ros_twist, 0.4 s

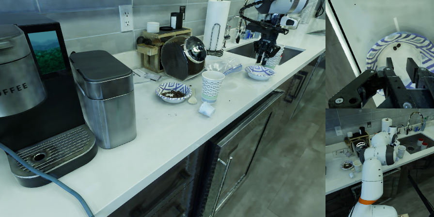R 672 -297 95, -2 1 -100, 100 -7 -2, 28. Camera 91 566 404, 74 -40 -55, -46 -89 2

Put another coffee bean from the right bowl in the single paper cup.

twist: {linear: {x: 0.000, y: 0.000, z: -0.011}, angular: {x: 0.00, y: 0.00, z: 0.00}}
gripper: {position: 0.028}
